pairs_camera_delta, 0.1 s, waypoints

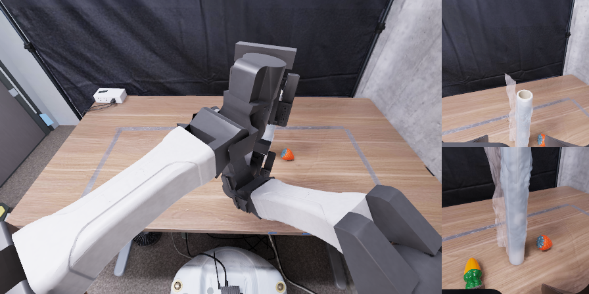R 100 51 662, 40 -44 81, 91 31 -28, 74. L 94 -99 487, 31 -55 78, 95 23 -22, 74. Camera 641, 0 -69 -73

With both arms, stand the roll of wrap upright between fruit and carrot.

R: position x=+0 y=+1 z=+2 rotation rx=+0.5 ry=+0.3 rz=-0.3 | L: position x=+1 y=+1 z=+0 rotation rx=-0.1 ry=-0.1 rz=+0.3 grip=-1
